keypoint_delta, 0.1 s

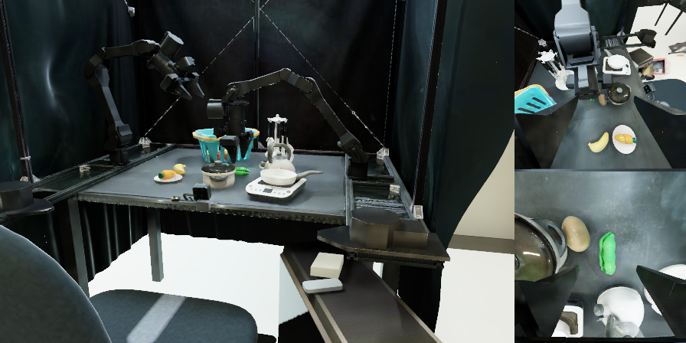R -67 304 1323, 4 100 -1, 34 0 94, 86. L -217 81 1316, 72 66 -23, -33 3 -94, 86. Camera 374, 0 26 97, 100 0 0

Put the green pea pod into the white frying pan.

R497507503504500501507498499 L500500500500500500500500500
